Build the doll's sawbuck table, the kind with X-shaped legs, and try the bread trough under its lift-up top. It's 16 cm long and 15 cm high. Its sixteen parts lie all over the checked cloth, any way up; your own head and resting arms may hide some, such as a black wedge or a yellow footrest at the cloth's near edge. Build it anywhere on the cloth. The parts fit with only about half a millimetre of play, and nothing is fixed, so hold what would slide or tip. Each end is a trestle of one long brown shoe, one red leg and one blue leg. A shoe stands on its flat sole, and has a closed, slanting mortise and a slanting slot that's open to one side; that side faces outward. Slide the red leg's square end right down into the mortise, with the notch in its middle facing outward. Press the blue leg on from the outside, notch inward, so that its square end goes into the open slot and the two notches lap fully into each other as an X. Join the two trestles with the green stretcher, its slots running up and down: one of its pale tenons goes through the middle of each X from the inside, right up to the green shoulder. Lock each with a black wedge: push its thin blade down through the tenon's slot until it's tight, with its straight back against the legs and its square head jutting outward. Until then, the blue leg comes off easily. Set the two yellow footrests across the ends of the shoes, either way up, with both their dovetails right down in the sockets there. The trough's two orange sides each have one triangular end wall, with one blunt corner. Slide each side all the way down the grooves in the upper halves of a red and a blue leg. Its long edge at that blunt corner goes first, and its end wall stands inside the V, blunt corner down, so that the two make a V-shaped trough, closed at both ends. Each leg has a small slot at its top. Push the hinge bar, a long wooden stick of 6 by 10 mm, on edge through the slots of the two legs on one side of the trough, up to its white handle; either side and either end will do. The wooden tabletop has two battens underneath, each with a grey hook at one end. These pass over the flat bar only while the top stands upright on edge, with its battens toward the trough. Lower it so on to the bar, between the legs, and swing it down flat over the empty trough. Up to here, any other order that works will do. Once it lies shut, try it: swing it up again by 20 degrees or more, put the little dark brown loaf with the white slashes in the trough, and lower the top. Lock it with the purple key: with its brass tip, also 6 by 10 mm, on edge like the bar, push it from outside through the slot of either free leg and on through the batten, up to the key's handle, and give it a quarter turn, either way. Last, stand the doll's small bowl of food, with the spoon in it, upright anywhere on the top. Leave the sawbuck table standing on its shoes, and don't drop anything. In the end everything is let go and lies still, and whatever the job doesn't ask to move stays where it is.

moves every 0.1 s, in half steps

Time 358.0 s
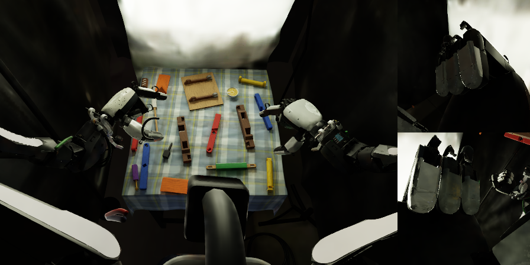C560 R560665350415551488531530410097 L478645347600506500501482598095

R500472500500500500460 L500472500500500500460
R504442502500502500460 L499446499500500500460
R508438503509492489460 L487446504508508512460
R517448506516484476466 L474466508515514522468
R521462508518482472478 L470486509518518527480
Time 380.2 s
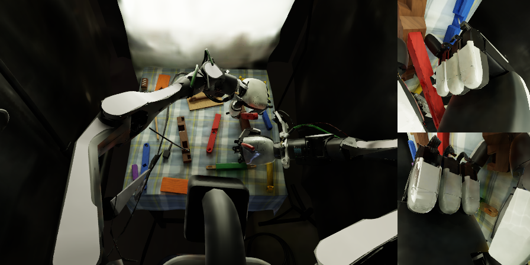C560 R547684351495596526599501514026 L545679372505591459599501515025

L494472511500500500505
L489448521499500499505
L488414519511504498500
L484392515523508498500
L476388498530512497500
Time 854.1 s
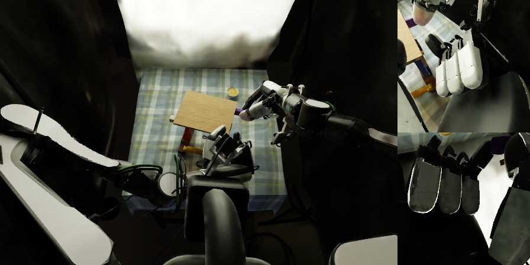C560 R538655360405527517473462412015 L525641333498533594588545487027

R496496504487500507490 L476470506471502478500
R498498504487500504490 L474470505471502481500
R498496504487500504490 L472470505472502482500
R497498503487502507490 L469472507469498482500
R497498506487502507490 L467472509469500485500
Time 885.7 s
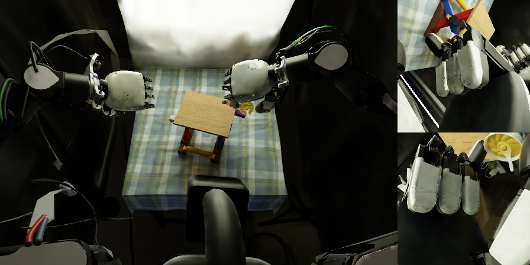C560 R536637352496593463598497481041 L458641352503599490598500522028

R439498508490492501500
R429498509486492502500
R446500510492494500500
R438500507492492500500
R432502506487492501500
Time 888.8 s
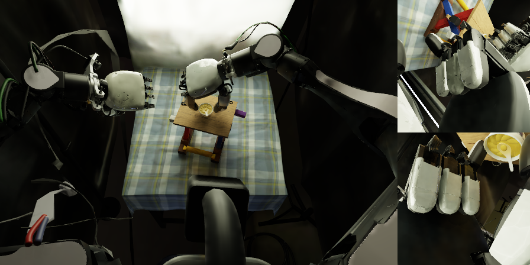C560 R510645357496585448599498489041 L458641352503599490598500522028

R499506496
R500504497
R500504497
R500504497
R500504497
R500504497
R500504497
R500504497
R500504497
R500504497
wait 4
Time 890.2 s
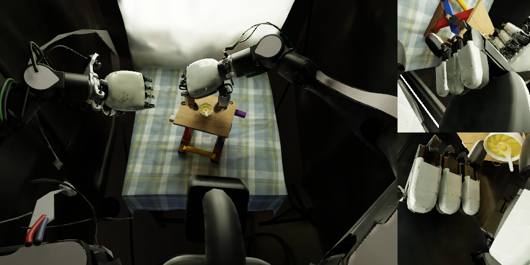C560 R510645357495585448599498488041 L458641352503599490598500522028

R501502499501500499532
R501502499501500499532
R499500499500500500522
R497490503500500503513
R497490503500500503509
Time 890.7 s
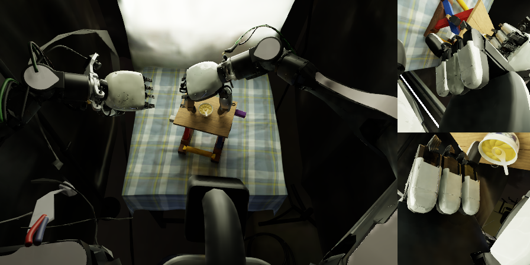C560 R510647356497585448599496489061 L458641352503599490598500522028

R498492504500502503506
R497492503500502503505
R498492504501502501505
R498492504501500501505
R497492503
R497490503
R497490503
R497490503
R497492503
R497490503
R497490503
R498490504
R497490503
R497490503
R497492503
R497492503
R497490503
R494486505
R488482508
R488470508
R490462507
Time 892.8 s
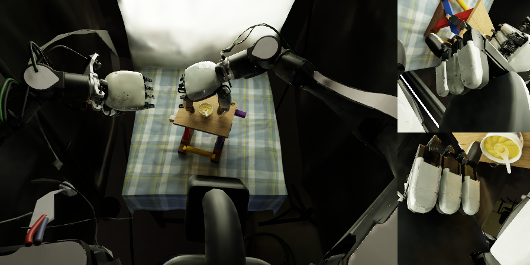C560 R509646356499585448599495490064 L458641352503599490598500522028

R494450511
R497442514
R501436513
R505434511501504504500
R532452502507504504500
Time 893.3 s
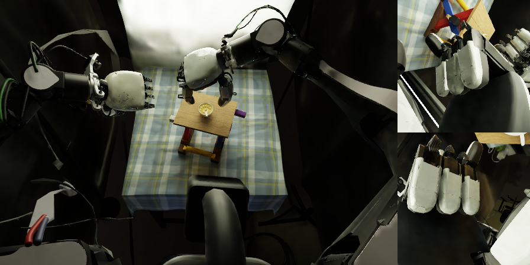C560 R510636357498586448599496490064 L458641352503599490598500522028

R560472493511504503500
R568484491510506502500
R575496492511508500500
R577502491513508502500
R575504490513510502500
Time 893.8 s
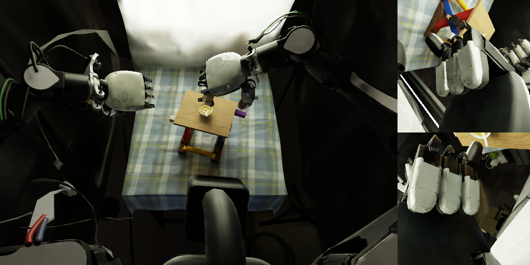C560 R524636353499590456599495488064 L458641352503599490598500522028

R580506491516512502500
R581508490517512503500
R578508487516512502500
R580510488514512500500
R580512488516512502500
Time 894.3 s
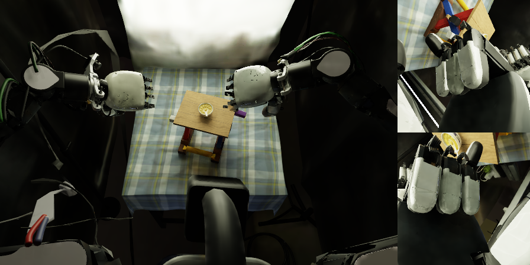C560 R541639351499596471598496483064 L458641352503599490598500522028

R575512487514512503500
R578512484513512502500
R583512486514512500500
R578512487513514502500
R573512487510514502500
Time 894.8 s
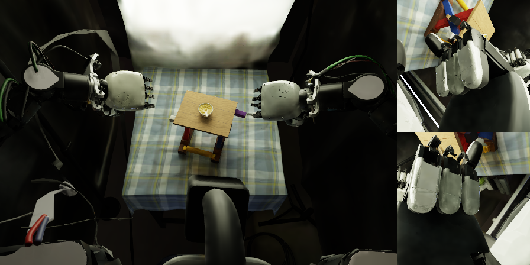C560 R557643348498599484597498478064 L458641352503599490598500522029

R564510489507510502500
R554508490504510502500
R544506494504508502500
R535502497504506502500
R523500498501506501500
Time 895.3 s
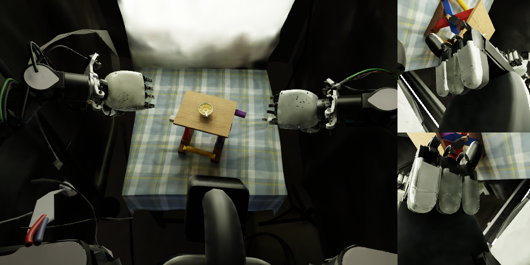C560 R567646346498599488597499475064 L458641352503599490598500522029

R520498501501506501500
R517496503
R518496502
R518498502503504503500
R520498503504506502500
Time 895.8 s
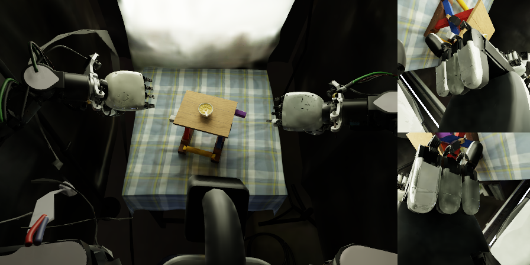C560 R570647345498599489597499474064 L458641352503599490598500522029

R520498503501506501500
R513496505
R507494504
R504494504
R503494506
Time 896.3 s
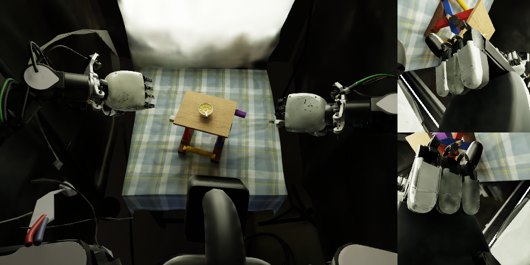C560 R571647345498599489596499473064 L458641352503599490598500522029

R503492506
R503492506
R501492507
R503494506
R503494506
R503492506
R503492506
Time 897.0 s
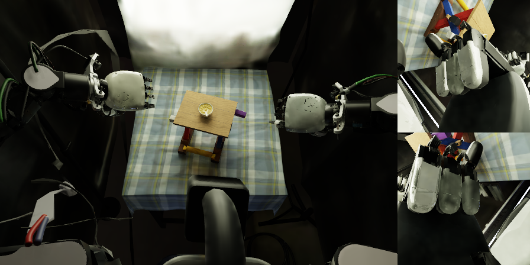C560 R571647345498599489596499473064 L458641352503599490598500522029

R501492507
R503492506
R503492506
R503492506
R503494506
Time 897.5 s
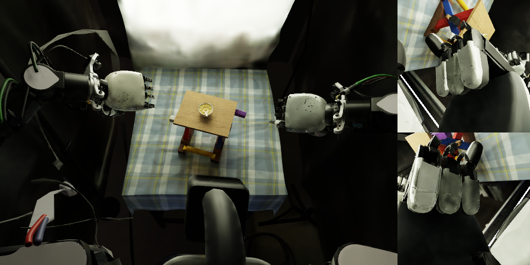C560 R572647345498599489596499473064 L458641352503599490598500522029

R501492507
R503492506
R501492507
R501492507
R501494507
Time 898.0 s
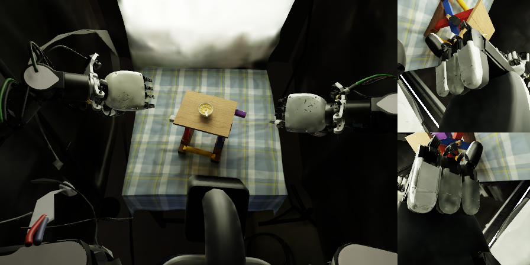C560 R572647345498599489596499473064 L458641352503599490598500522029

R503492506
R503492506
done
